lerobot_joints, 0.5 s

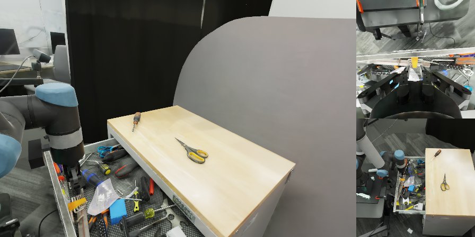R joints -186 -71 144 -163 -90 177, 363 99 -34, 0 0 -100, 4 100 0, 30. Camera 318 -375 390, 61 68 -41, 77 -64 9
{"j1.pos": -185.6, "j2.pos": -70.9, "j3.pos": 144.1, "j4.pos": -163.3, "j5.pos": -90.0, "j6.pos": 176.7, "grip.pos": 35}

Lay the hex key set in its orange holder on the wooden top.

{"j1.pos": -185.3, "j2.pos": -66.1, "j3.pos": 145.9, "j4.pos": -171.9, "j5.pos": -90.5, "j6.pos": 177.3, "grip.pos": 35}
